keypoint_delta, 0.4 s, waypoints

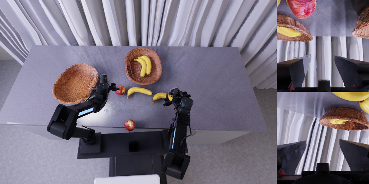R 202 884 466, -17 37 91, -95 19 -25, 67. L -218 875 547, 6 43 90, -100 1 6, 52. Camera 1052, -2 88 47, 100 2 0

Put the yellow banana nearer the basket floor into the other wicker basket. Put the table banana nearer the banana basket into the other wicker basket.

R542528537426555477456539427 L607530618518553473525553453
